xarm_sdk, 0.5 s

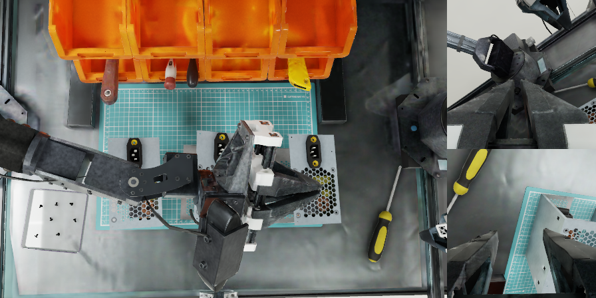R -193 -319 232, -15 34 -93, -25 90 37, 39. L -134 -112 335, -3 -97 -23, -80 16 -58, 5. Camera -161 1 806, 16 -2 -99, -2 -100 2
right.set_servo_cartesian([-192.8, -319.4, 232.1, 158.2, -2.8, -163.5])
right.set_gripper_position(591)
left.set_servo_cartesian([-134.2, -112.0, 334.5, -111.8, -51.6, -164.1])
left.set_gripper_position(78)

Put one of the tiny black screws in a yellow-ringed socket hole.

right.set_servo_cartesian([-192.8, -319.4, 232.2, 158.1, -2.7, -163.5])
right.set_gripper_position(597)
left.set_servo_cartesian([-94.2, -144.4, 306.4, -132.5, -61.7, -127.8])
left.set_gripper_position(29)
